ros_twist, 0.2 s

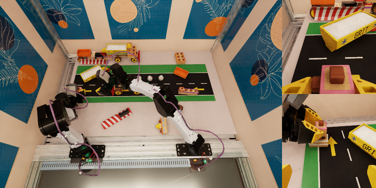R 381 254 129, 11 91 -41, 99 -11 2, 93. L 369 406 70, 94 -3 -35, -3 -100 1, 42. Camera -166 -1 943, 50 -1 -87, -1 -100 0

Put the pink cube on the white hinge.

right_twist: {linear: {x: 0.001, y: 0.000, z: 0.000}, angular: {x: 0.00, y: 0.00, z: 0.00}}
right_gripper: {position: 0.093}
left_twist: {linear: {x: 0.000, y: 0.000, z: 0.000}, angular: {x: -0.03, y: 0.00, z: 0.00}}
left_gripper: {position: 0.000}
